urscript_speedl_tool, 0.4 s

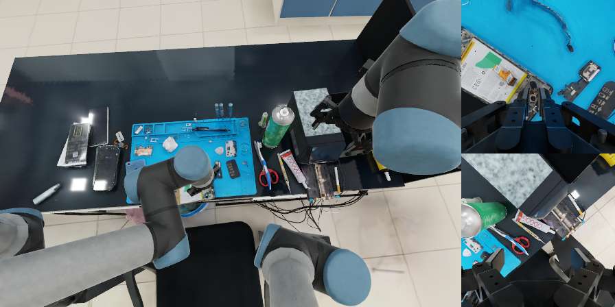R 248 466 199, 0 100 -4, 78 -3 -62, 85. L -84 725 128, 0 100 0, 73 0 68, 12. Camera 755, 0 95 32, 100 0 0

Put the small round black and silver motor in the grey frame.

speedl(in_tool([0.000, 0.000, 0.000, 0.00, 0.00, 0.00]), a=5) # right
rq_move(0) # right
speedl(in_tool([-0.001, 0.000, -0.004, 0.00, 0.00, 0.00]), a=5) # left
rq_move(179) # left
